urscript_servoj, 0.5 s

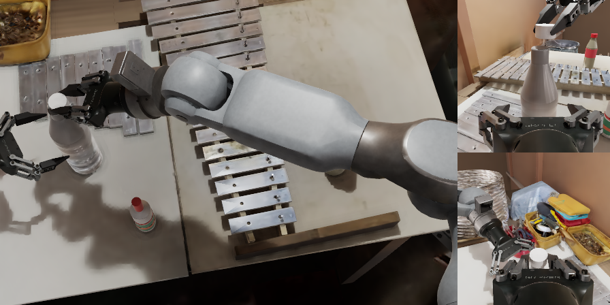R joints 18 85 -67 61 80 -21 -14, 640 267 277, 33 79 -51, 93 -38 1, 31. L joints 6 -41 52 -32 -67 -18 75, 638 302 154, 35 -86 -38, -93 -38 0, 101. Camera 154 48 1153, 37 -6 -93, -16 -99 0
servoj([0.3071, 1.4855, -1.1707, 1.0676, 1.4006, -0.3722, -0.2359]) # right
rq_move(177) # right
servoj([0.1056, -0.7234, 0.9034, -0.5657, -1.1656, -0.3141, 1.3020]) # left
rq_move(2) # left

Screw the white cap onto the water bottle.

servoj([0.2985, 1.5251, -1.1768, 1.0137, 1.3976, -0.3640, -0.2528]) # right
rq_move(255) # right
servoj([0.1061, -0.7414, 0.9090, -0.5698, -1.1589, -0.3088, 1.2819]) # left
